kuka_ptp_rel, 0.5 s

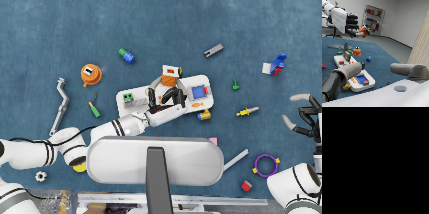R joints 45 -123 -90 -71 26 127 112, 338 -305 219, 39 92 7, 89 -40 22, 42, tips -2 89 131, -16 125 152, -14 79 81, -30 80 71, -46 83 61. L joints -50 -81 -13 -100 97 39 114, 409 23 219, 91 -3 -42, -10 -98 -15, 39, tips 1 87 128, 20 123 148, 18 80 82, 34 81 71, 54 79 71. Camera 199 41 1120, 15 0 -99, 1 -100 0

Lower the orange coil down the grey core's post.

R: PTP_REL {A1 -0.03, A2 -0.01, A3 -0.02, A4 0.05, A5 0.00, A6 0.00, A7 0.02}
R: GRIP(47.9)
L: PTP_REL {A1 3.33, A2 3.19, A3 -2.09, A4 -5.57, A5 -6.65, A6 1.04, A7 -12.32}
L: GRIP(0.0)
